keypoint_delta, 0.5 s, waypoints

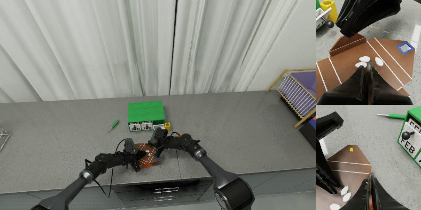R -40 736 393, -79 55 27, 33 1 94, 0. L -70 763 348, 76 49 43, 48 2 -87, 0. Camera 854, 0 75 66, 100 0 0

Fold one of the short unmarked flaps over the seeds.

R494513492502503498502503499 L497520498493515492493515492
